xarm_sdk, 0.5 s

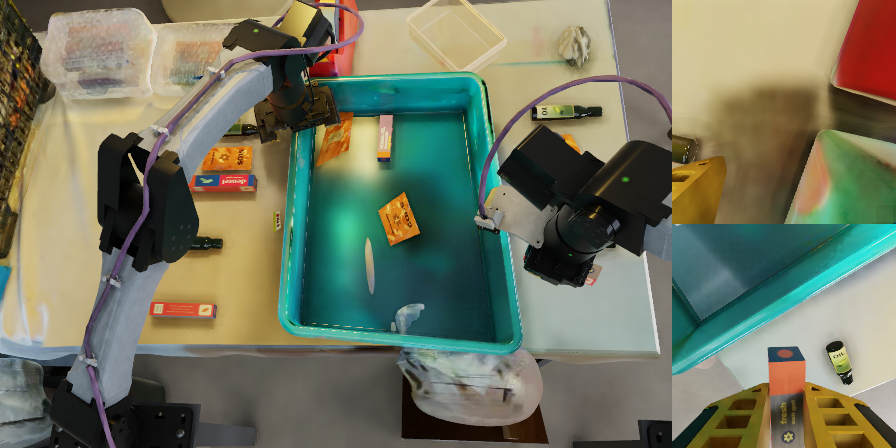R 224 -170 125, 8 5 -100, 90 -43 5, 15. L 474 172 14, 12 0 -99, 26 -97 3, 72. Camera -1 0 846, 34 12 -93, 4 -99 -12
right.set_servo_cartesian([223.7, -170.4, 125.2, 176.9, -4.6, 64.7])
right.set_gripper_position(139)
left.set_servo_cartesian([474.3, 172.3, 14.0, 178.4, -6.9, 15.1])
left.set_gripper_position(660)

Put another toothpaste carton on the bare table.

right.set_servo_cartesian([179.6, -210.5, 90.5, 180.2, -12.9, 85.3])
right.set_gripper_position(113)
left.set_servo_cartesian([472.3, 160.2, 13.0, 179.6, -8.3, 17.9])
left.set_gripper_position(753)
